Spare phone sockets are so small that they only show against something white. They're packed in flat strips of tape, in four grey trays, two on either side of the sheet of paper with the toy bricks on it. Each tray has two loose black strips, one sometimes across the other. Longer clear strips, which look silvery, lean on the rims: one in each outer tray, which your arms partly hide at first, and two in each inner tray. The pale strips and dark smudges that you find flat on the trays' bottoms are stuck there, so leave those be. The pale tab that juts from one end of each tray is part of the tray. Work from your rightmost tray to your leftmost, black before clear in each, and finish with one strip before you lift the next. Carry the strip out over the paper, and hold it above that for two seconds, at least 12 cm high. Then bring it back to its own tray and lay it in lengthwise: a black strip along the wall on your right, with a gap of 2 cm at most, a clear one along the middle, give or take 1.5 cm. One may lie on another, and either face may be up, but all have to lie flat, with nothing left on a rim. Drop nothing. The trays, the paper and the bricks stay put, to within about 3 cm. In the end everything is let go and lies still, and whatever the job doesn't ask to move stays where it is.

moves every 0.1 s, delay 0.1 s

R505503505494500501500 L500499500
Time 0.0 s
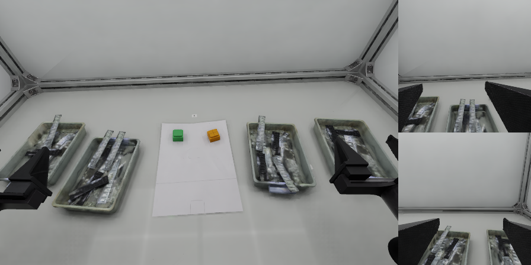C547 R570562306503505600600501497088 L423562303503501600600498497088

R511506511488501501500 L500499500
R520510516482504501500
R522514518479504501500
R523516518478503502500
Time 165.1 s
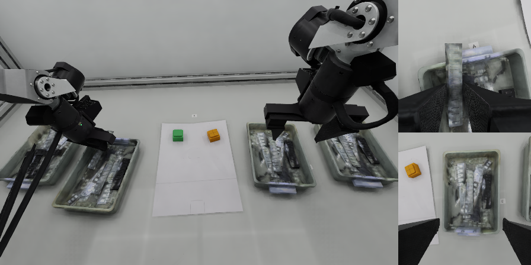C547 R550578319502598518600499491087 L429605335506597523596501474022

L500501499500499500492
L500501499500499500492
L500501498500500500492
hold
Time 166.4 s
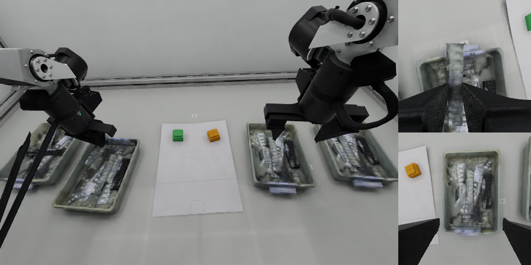C547 R550578319502598518600499491087 L433596332504598517597500476019

L532482502499498501490
L532484500498498501490
L532486501498497500490
L533485501498497500490
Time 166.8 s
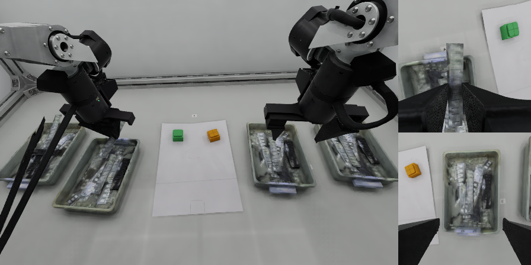C547 R550578319502598518600499491087 L446589332503599514598500481019

L533485501498498501490
L533484501498498501490
L533484502499498500490
L533484502499498500490
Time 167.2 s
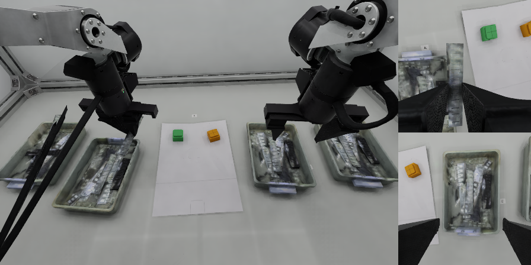C547 R550578319502598518600499491087 L458585330501600509599500484019

L533484501498498500490
L533484501498498500490
L521488503
L519489503501498499490
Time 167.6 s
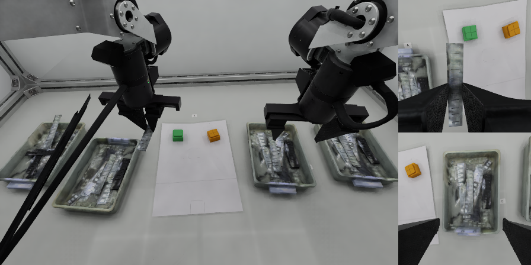C547 R550578319502598518600499491087 L470581329499600504599501487019

L519489501499497499490
L522490501
L515492502
L511492502501499499490
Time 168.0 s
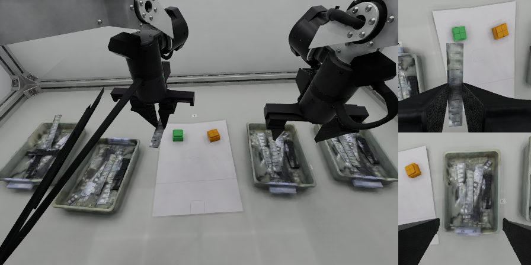C547 R550578319502598518600499491087 L477579329499600502599501489019

L511492501500498500490
L512493501
L511494501500500499490
L508493502
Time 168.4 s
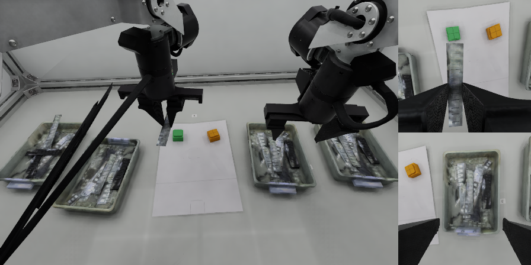C547 R550578319502598518600499491087 L481577329499600501600502490019

L508494501500499499490
L509494501
L509495501500499499490
L506495501
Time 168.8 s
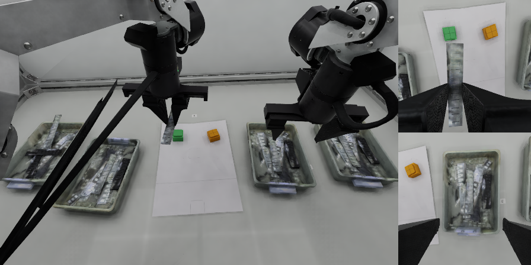C547 R550578319502598518600499491087 L483576329498600500600502491019

L503496501
L501497501
L501497501
L501497501
L501497501
L501497501
L501498501
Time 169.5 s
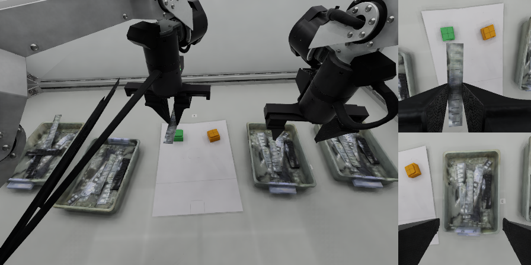C547 R550578319502598518600499491087 L484576329499600500600501491019

hold
hold
hold
hold
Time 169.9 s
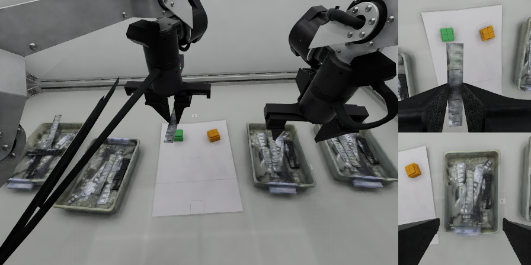C547 R550578319502598518600499491087 L484575329499600501600501492019

hold
hold
hold
hold
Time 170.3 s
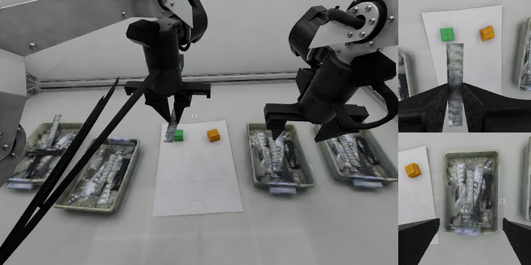C547 R550578319502598518600499491087 L484575329499600501600501492019

hold
hold
hold
hold
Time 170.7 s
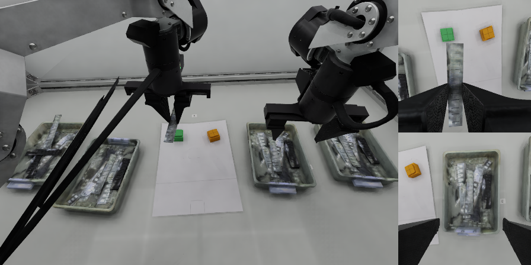C547 R550578319502598518600499491087 L484575329499600501600501492019

hold
hold
hold
hold
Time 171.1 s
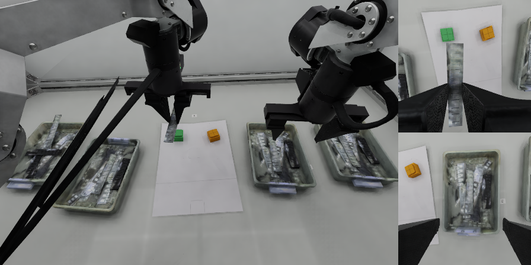C547 R550578319502598518600499491087 L484575329499600501600501492019

hold
hold
hold
hold
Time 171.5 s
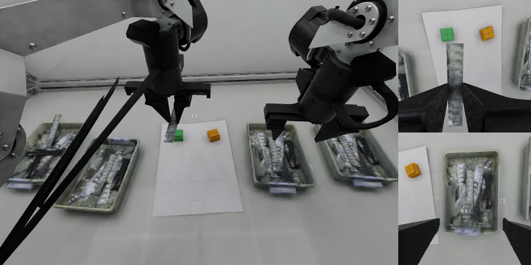C547 R550578319502598518600499491087 L484575329499600501600501492019

hold
L487505497
L473510494
L464514492
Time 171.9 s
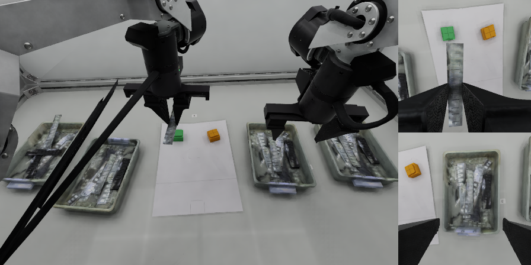C547 R550578319502598518600499491087 L482576328499600501600501492019

L462516491
L464518489
L464517489
L464516490
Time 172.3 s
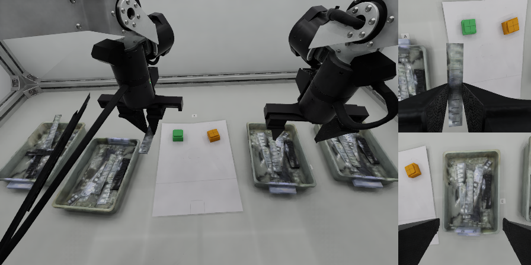C547 R550578319502598518600499491087 L469581326499600501600501492019

L465516491
L465516490
L465515490
L465515490
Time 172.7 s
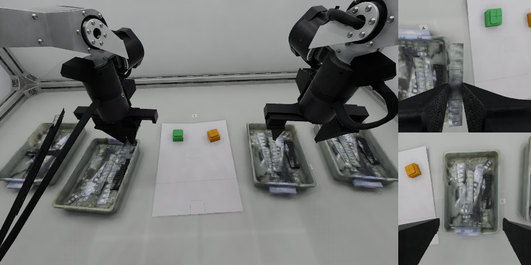C547 R550578319502598518600499491087 L455586323499600500600501492019

L465515491
L466516490
L466516490
L474521492
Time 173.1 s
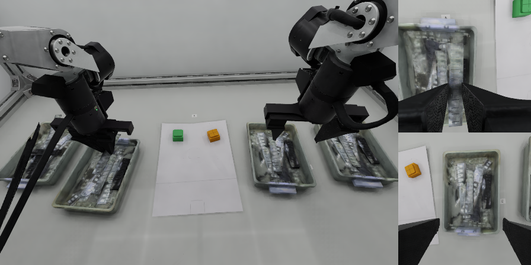C547 R550578319502598518600499491087 L442591320499600500600501492019

L483524494
L489522495
L494519497
L497516498
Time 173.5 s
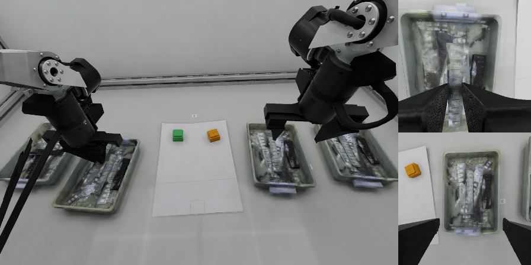C547 R550578319502598518600499491087 L436598318499600501600501492019

L499515498
L499512499
L499511499
L499510499
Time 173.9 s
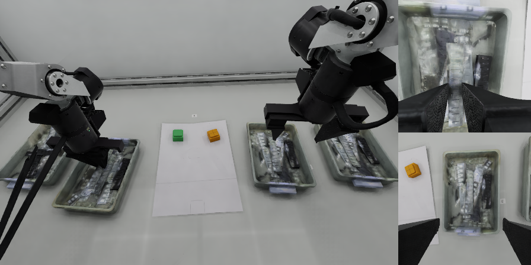C547 R550578319502598518600499491087 L436603318499600501600501492019

L499510499
L499509499
L499507499
L499505499
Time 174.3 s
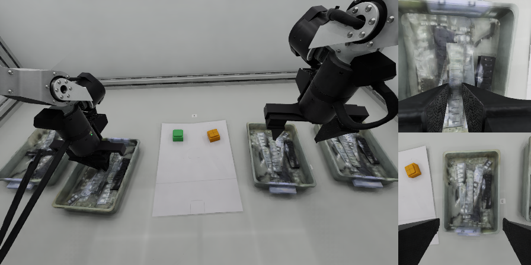C547 R550578319502598518600499491087 L436606318499600501600501492019

L499503500500500500514
L499502500500500500511
L499502500500500500507
L499502499
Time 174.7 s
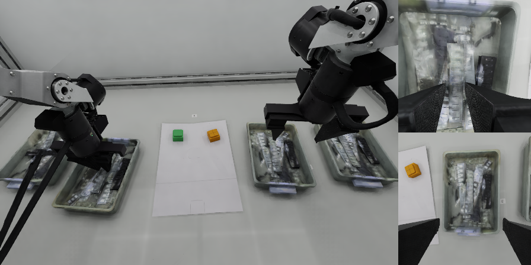C547 R550578319502598518600499491087 L436606318499600501600501492029

hold
hold
hold
hold
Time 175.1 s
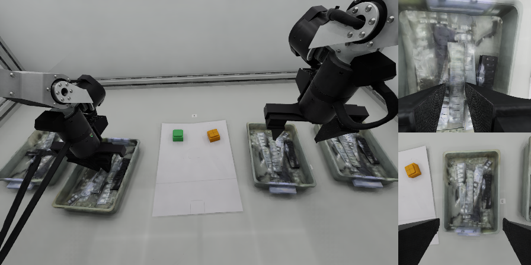C547 R550578319502598518600499491087 L435606318499600501600501493029

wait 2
L500490500
L500479501
L492468505502500500513
L484459511505499499513
L474469514505498499519
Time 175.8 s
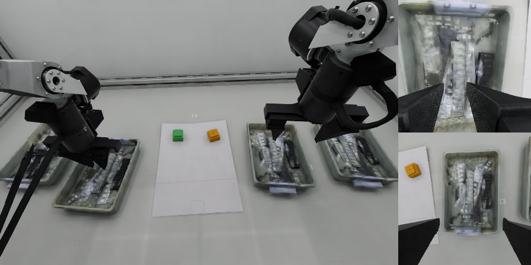C547 R550578319502598518600499491087 L433600318499600500600501492037

L470481515504498500512
L468488514503498500517
L468489513503499500512
L468490514504499500518
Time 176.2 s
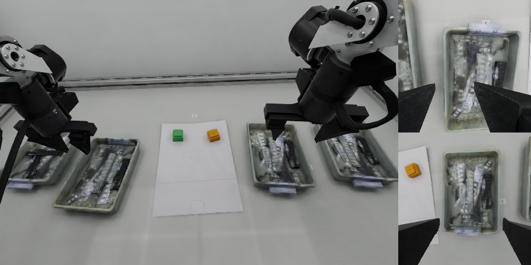C547 R550578319502598518600499491087 L421592323499600506600501494059

L469489514504498500512
L469490514503498500517
L468489514503499500512
L468489514503499499509
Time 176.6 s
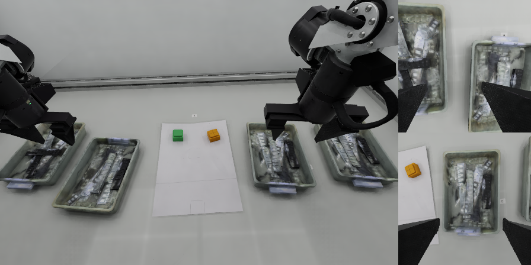C547 R550578319502598518600499491087 L409589328499599510600501495081

L468489514504498499500
L470490513504498500500
L475490511
L481492510
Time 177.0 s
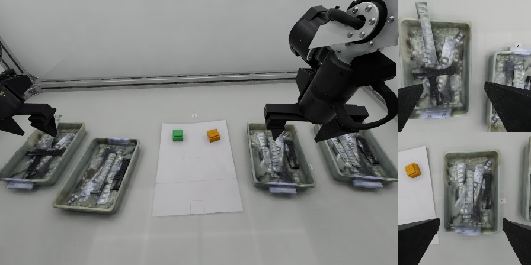C547 R550578319502598518600499491087 L396586332499599514600501496087

L489494507502500500500
L491495505
L491495505
L489495505501499500500
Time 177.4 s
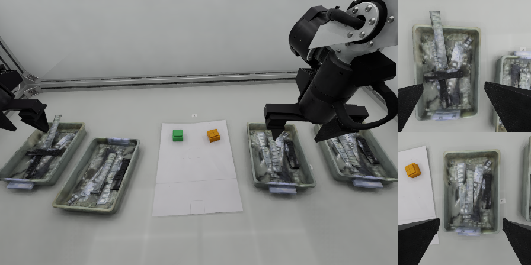C547 R550578319502598518600499491087 L391584334499599516600501496087

L492496504
L493496503
L493496503501500500500
L493497503
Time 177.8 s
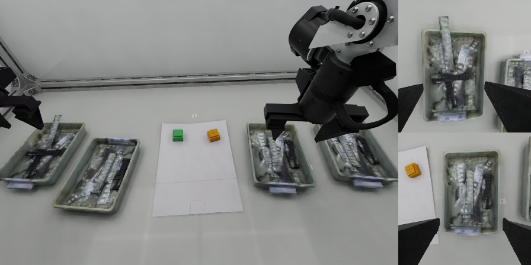C547 R550578319502598518600499491087 L388583336499599516600501497087

L494497503
L497497502
L499498501
hold
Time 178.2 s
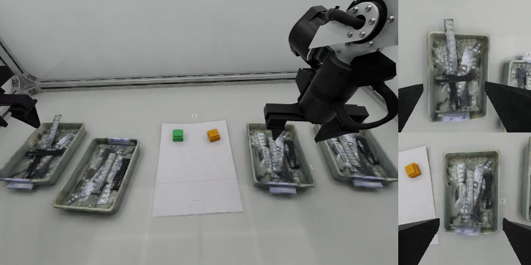C547 R550578319502598518600499491087 L386583337499599517600501497087

hold
hold
L501501500500491499460
L502504499499483498460
L503506499499480499463
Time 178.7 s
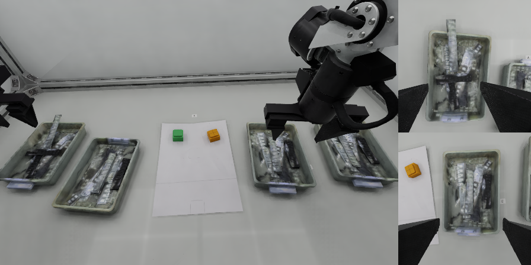C547 R550578319502598518600499491087 L386583337499599517600500505064

L503507499498481499482
L505507499498481499493
L504507499498481499500
L504508499498481499500
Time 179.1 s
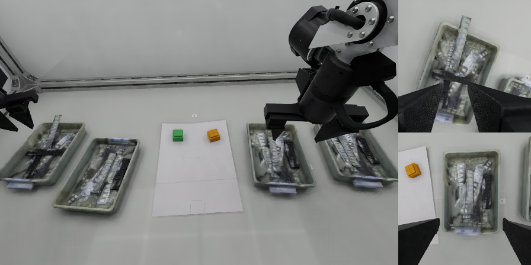C547 R550578319502598518600499491087 L387585336497599514594498534037

L504508499498480499500
L504508499498480499500
L504507499498481498500
L503508499497481498500
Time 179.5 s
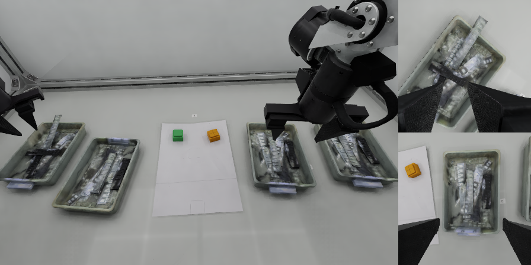C547 R550578319502598518600499491087 L388587336496599511580496560037

L503508499497481499500
L504507499498481499500
L505505499498481499500
L504506499498480499500
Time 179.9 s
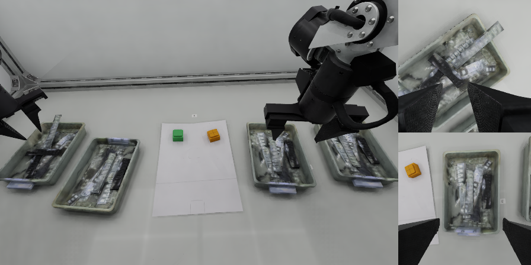C547 R550578319502598518600499491087 L389590336497600508560496580037

L504508499497480499500
L504507499497481499500
L504506499498481499500
L504505499498481499500
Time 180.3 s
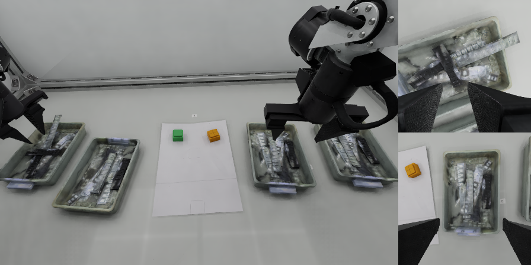C547 R550578319502598518600499491087 L391593335498600503534498594037

L504506499498481499500
L504507499498481498500
L504507499498480498500
L503504500499488499500
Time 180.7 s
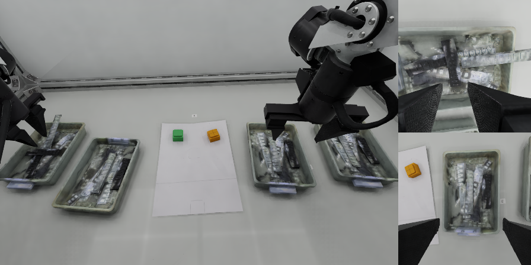C547 R550578319502598518600499491087 L392596335499600501506499600037

L502501500
L502499501
L502499501
hold
hold
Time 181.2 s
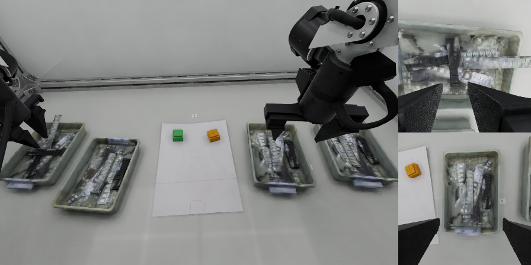C547 R550578319502598518600499491087 L392596335500600500500500600037

hold
hold
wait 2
L500510500
L501518500500501500500
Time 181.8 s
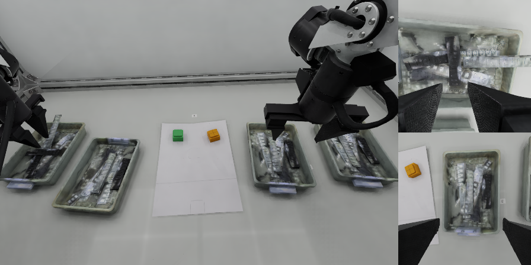C547 R550578319502598518600499491087 L392597335500600500500500600037

L502521499
L502519498
L501515498
L500512499
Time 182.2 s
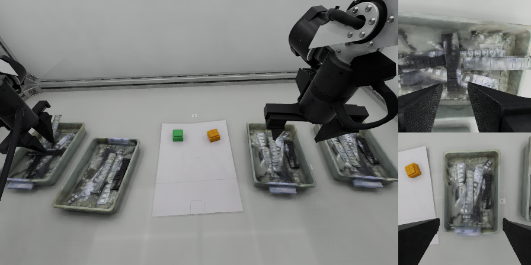C547 R550578319502598518600499491087 L393603336500600500500500600037

L500511499
L500510499
L501510498
L501509498
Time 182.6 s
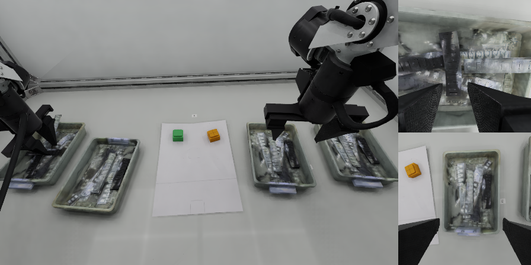C547 R550578319502598518600499491087 L393606336500600500500500600037

L501508498
L500506499
L500504499499501500475
L500503499499501500475
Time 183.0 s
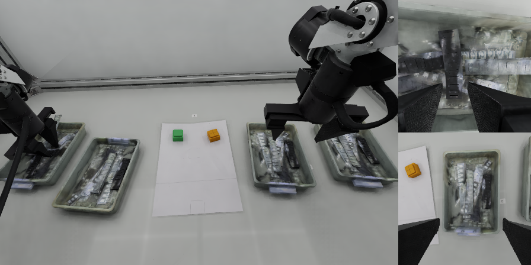C547 R550578319502598518600499491087 L393608336500600500500500600032

L500503500500501500485
L500503499499501500491
L500503499499500500491
L500502499500500500491
L500503499
L500502499
L500502499
L500502499
L500502499
L500502499
L500502499
L500502499
L500492499
L500481499
L507468500500506500490
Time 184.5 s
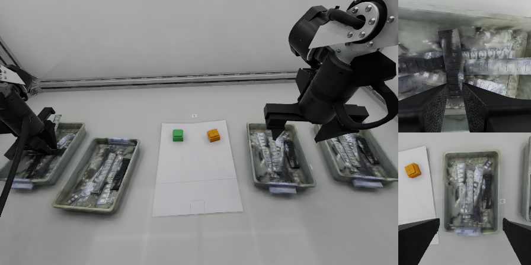C547 R550578319502598518600499491087 L393607335500600499500501600021

L513459502501512500490
L523465502502516500490
L530477500502517500490
L534486497501517500490
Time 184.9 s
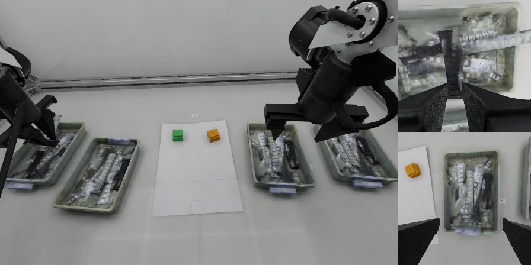C547 R550578319502598518600499491087 L399597335500600499517501598021

L535489495500517500490
L534488495500517500490
L534488495500517500490
L534488495500517500490
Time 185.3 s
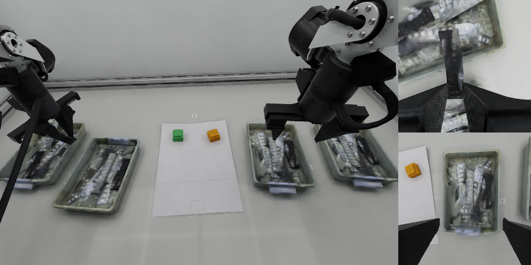C547 R550578319502598518600499491087 L413593334500600499541501591021

L534487495500517500490
L534487496501517500490
L533487496501517500490
L533486497501517500490
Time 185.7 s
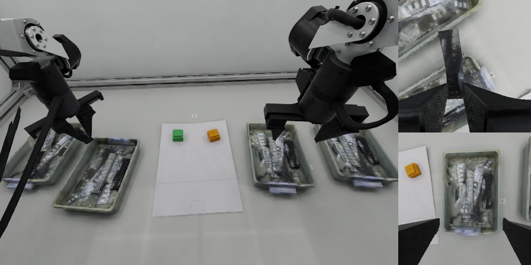C547 R550578319502598518600499491087 L427591332500600498561502579021

L534486498501517500490
L534486498502517500490
L534486498501518500490
L533487497501518500490
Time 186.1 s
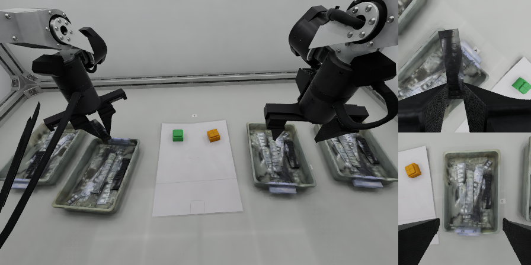C547 R550578319502598518600499491087 L441587331499600499579501562021

L534486499501517500490
L534488498501517500490
L534488498501517500490
L533487498501517500490
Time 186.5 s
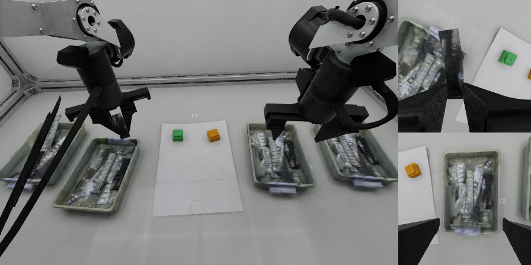C547 R550578319502598518600499491087 L454583330499600499591501541021

L533487499501517500490
L533487499501517500490
L534486499501517499490
L532487499501516499490
